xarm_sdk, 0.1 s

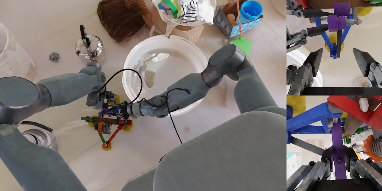R 413 119 160, 41 77 -49, -87 49 6, 20. L 463 105 200, 1 -4 -100, 54 84 -3, 58. Camera 110 68 1198, 28 -14 -95, -44 -90 0
right.set_servo_cartesian([412.9, 118.7, 160.2, 173.4, 60.7, -125.2])
right.set_gripper_position(168)
left.set_servo_cartesian([463.0, 104.8, 200.5, -178.4, 1.4, 147.3])
left.set_gripper_position(489)

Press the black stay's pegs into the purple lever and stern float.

right.set_servo_cartesian([413.6, 118.3, 160.0, 173.8, 60.5, -125.4])
right.set_gripper_position(0)
left.set_servo_cartesian([463.0, 104.9, 200.5, -178.4, 1.4, 147.3])
left.set_gripper_position(501)
